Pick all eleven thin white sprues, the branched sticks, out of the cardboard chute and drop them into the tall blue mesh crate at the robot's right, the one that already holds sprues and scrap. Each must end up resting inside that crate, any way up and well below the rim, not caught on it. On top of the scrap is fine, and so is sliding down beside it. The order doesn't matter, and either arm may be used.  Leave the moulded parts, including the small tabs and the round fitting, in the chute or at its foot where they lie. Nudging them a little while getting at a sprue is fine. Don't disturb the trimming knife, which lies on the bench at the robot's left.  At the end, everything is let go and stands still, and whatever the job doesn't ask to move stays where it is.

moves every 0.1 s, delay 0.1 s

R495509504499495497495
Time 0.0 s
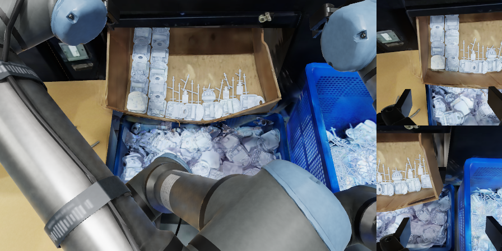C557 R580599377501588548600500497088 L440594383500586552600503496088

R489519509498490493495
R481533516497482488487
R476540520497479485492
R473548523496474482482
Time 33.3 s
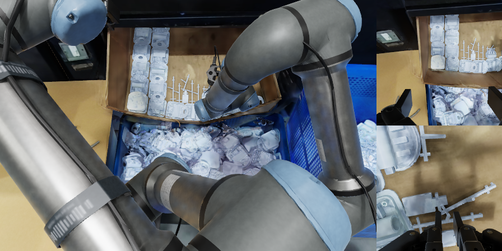C557 R541724452511587548520451585009 L440594383500586552600503496088

hold
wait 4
R500496498
R500491497
R499482492
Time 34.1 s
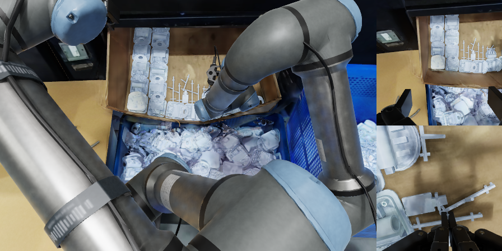C557 R541723452511587548520451585002 L440594383500586552600503496088

R498476490
R497471488
R498470488
R498480492
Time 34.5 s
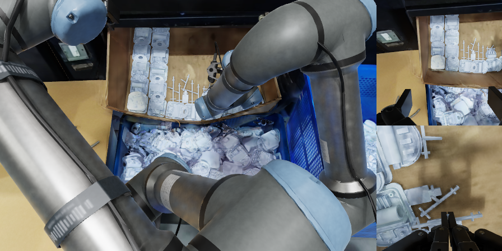C557 R541715448511587547520451585002 L440594383500586552600503496088

R499490497
hold
hold
R500489492
R501480485
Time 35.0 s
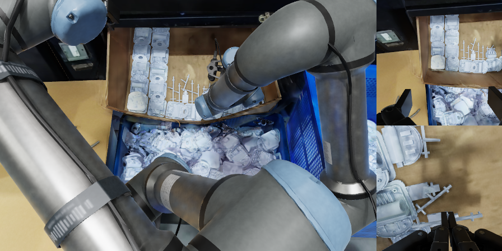C557 R541711446511587548520451585002 L440594383500586552600503496088

R504465472
R505458467
R508449459
R510446457
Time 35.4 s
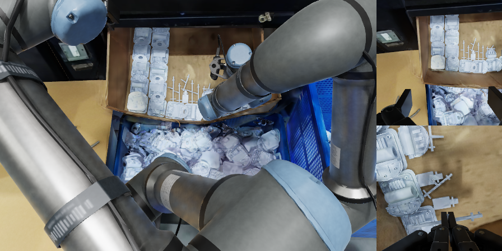C557 R543699436511587548520451585002 L440594383500586552600503496088

R514444455
R516445456
R522447456
R525447457
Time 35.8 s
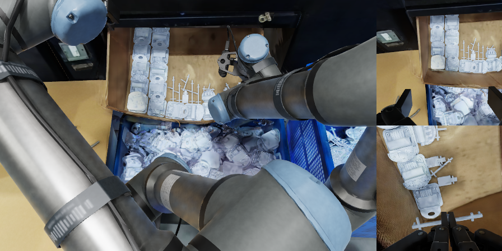C557 R548679420511587548520451585003 L440594383500586552600503496088

R534451459500499499498
R539454461500497498498
R550462466500494497498
R556467470499492497498
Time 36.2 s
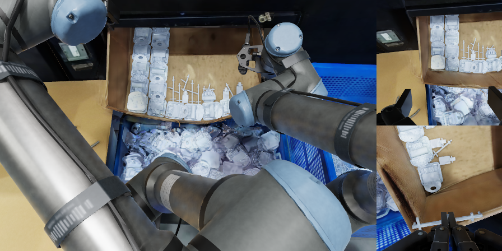C557 R561661405512587548517451585003 L440594383500586552600503496088

R566480480499492496498
R569488486499492496498
R572498493499492496498
R572502493499491496498
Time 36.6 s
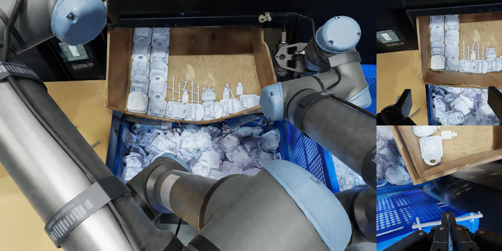C557 R585654398511587548506451587003 L440594383500586552600503496088

R572511493499492496498
R570516492499493497498
R567526490499496498498
R564531489
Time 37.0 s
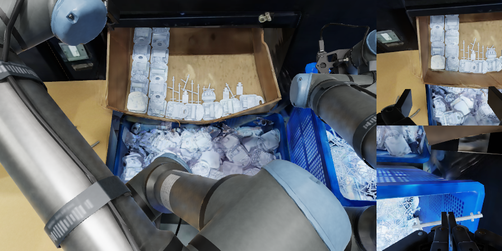C557 R611658396510587548495452588003 L440594383500586552600503496088

R553535489
R544535490
R529528493
R521524493
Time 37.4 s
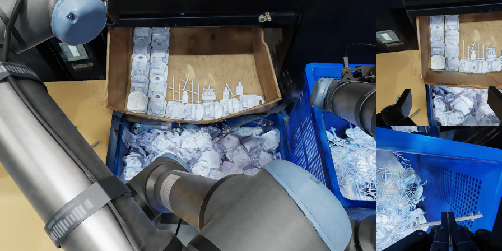C557 R630670393510587548494452588003 L440594383500586552600503496088

R511514496500500500515
R507509498500500500515
R503503500500500500515
R501502500
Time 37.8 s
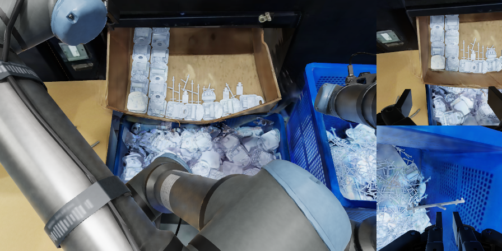C557 R635675392510587548494452588016 L440594383500586552600503496088

hold
hold
hold
hold
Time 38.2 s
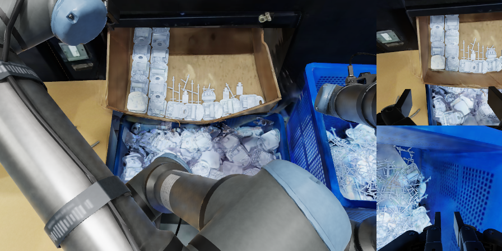C557 R635675392510587548494452588017 L440594383500586552600503496088

R493491502
R485481505
R470468509
R461462511
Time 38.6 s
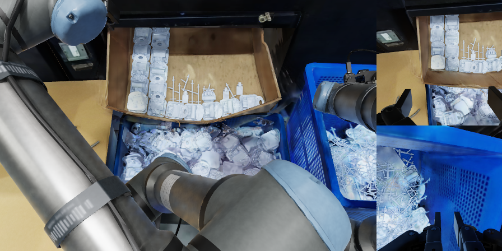C557 R631671392510587548495453588017 L440594383500586552600503496088

R448461512
R441464512
R434472511500497499500
R431478509500493497500
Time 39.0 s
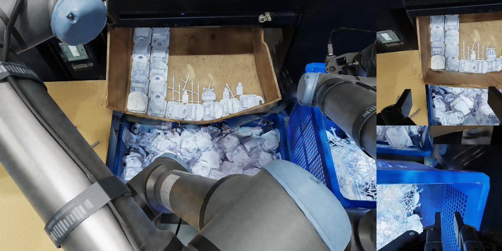C557 R612658396510587548494452588017 L440594383500586552600503496088

R429487507499491496500
R428492507499491496500
R428501508499492496500
R429507510499492496500
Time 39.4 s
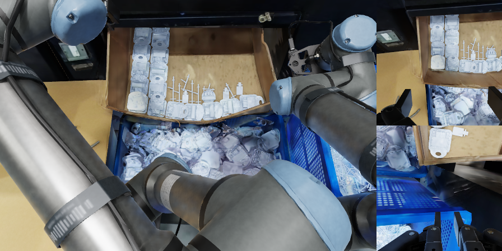C557 R586653398509587548483454587017 L440594383500586552600503496088

R433520517499492496500
R438529522499491496500
R448540529499493497500
R454545532499496498500
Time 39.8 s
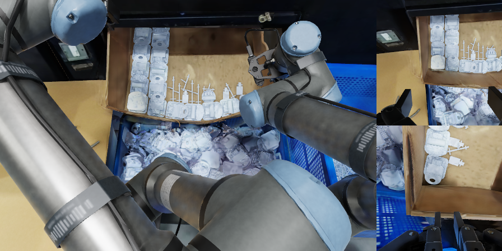C557 R562661404508587548471456585017 L440594383500586552600503496088

R464550537
R468552539
R474555540
R476557540
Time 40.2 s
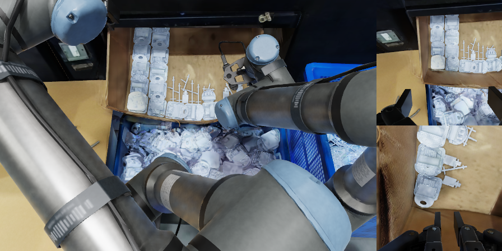C557 R548680417508587548469457585017 L440594383500586552600503496088

R481558540
R484558541
R489552537
R491546532
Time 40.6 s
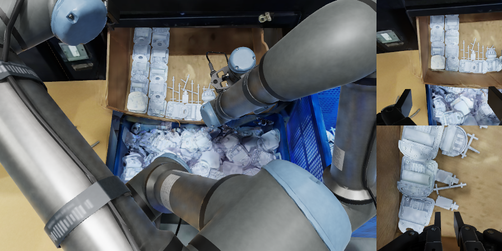C557 R540701432508587548469456585017 L440594383500586552600503496088

R494535524
R495528519
R498516512
R498510508
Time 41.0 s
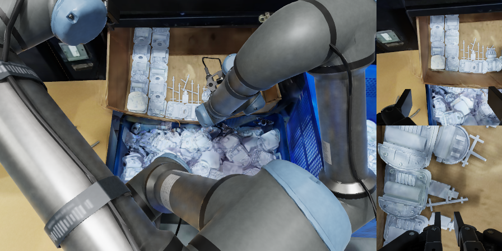C557 R538713440508587548469457585017 L440594383500586552600503496088

R500504504
R500502502
hold
hold
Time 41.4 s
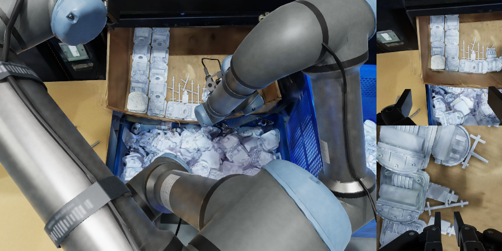C557 R538715442508587548469457585017 L440594383500586552600503496088

hold
R499506504
R497513507
R497523511
R498528514
R500525513
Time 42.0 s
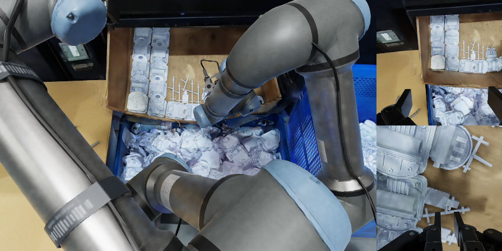C557 R537720445508587548469456585017 L440594383500586552600503496088

R501519510
R501510505
R501506503
R500502501500499500483
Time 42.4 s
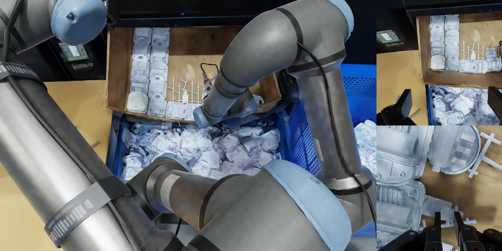C557 R537727448508587548469457585017 L440594383500586552600503496088

R500502501500499500483
R500501501500499500484
hold
hold
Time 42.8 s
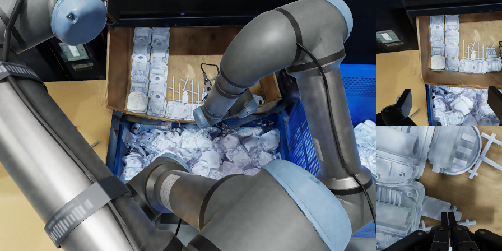C557 R537727448508587548468456584003 L440594383500586552600503496088

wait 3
R500495498
R500491496
R499482492
R498476490
R498471487
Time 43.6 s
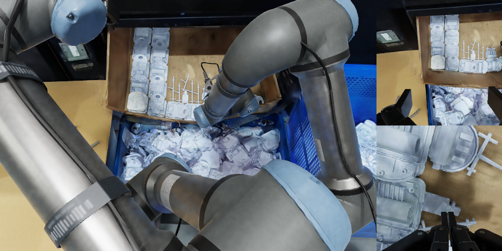C557 R537724447508587548468457584003 L440594383500586552600503496088

R498470486
R498480490
R499491496
hold
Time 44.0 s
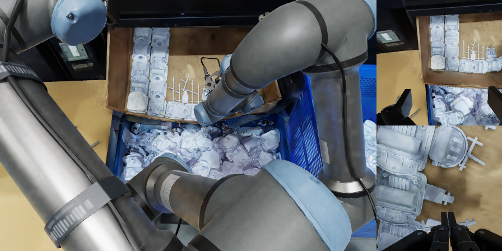C557 R537715443508587548468456584003 L440594383500586552600503496088

hold
R501490492
R503480485
R506463474
R508455469
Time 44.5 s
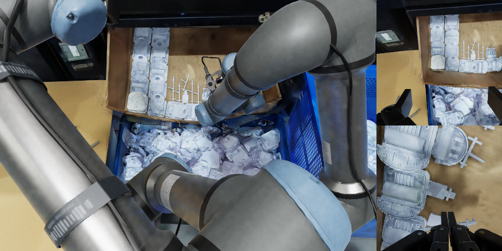C557 R538710439508587548468457584003 L440594383500586552600503496088

R511446463
R513444462
R517443460
R519444460
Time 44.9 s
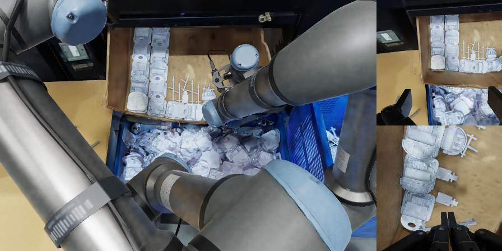C557 R542692426508587548468457584003 L440594383500586552600503496088

R524445460
R527446461
R533449463501503501498
R537452465501506503498
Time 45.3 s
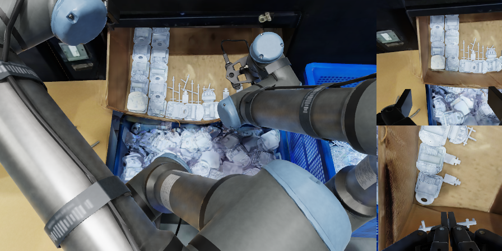C557 R552671412508587548468456584003 L440594383500586552600503496088

R543459469501517509498
R546466473502524514498
R552475479502530517498
R557480483503530517498
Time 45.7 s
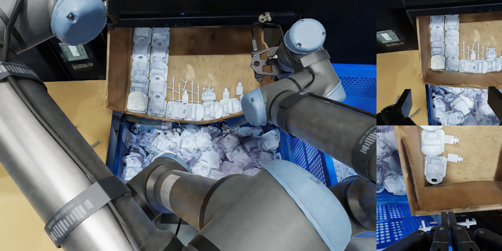C557 R568657402508588548493453588003 L440594383500586552600503496088

R564490488502530518498
R567496492503530517498
R563502495503529517498
R558506494502530517498
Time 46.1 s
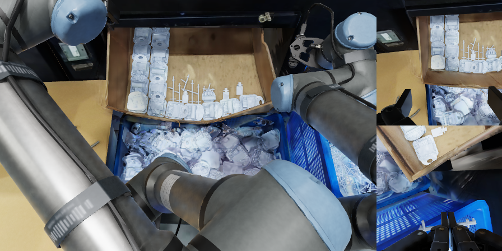C557 R591654398507588547537454581003 L440594383500586552600503496088

R555511493502526515498
R556515493502522513498
R557524491501511507498
R559530490500505503498
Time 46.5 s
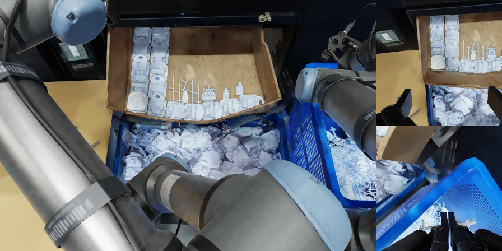C557 R612658396505588547567462564003 L440594383500586552600503496088

R551535489
R543534490
R529529492
R521523493
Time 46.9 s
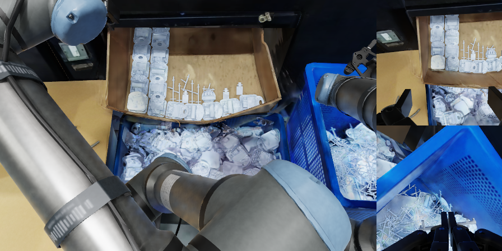C557 R630670393505588547569463562003 L440594383500586552600503496088

R510514496500500500515
R505508497500500500515
R501503499500500500515
hold
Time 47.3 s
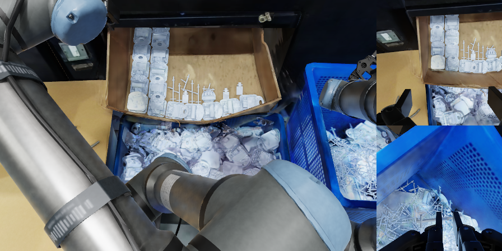C557 R635675392506588547569463562016 L440594383500586552600503496088

hold
hold
hold
hold
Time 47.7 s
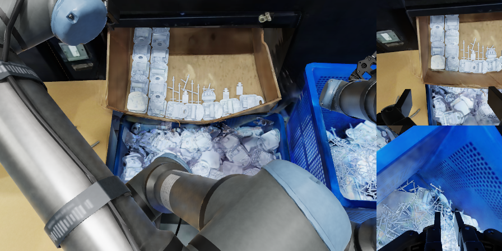C557 R635675392506588547569463562018 L440594383500586552600503496088

R492491502
R484481505
R469468508
R461462511
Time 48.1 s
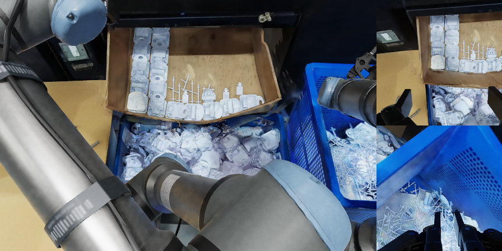C557 R631671392505588547569463562018 L440594383500586552600503496088

R447461512
R440464513
R437473510501510506500
R441480508502520512500
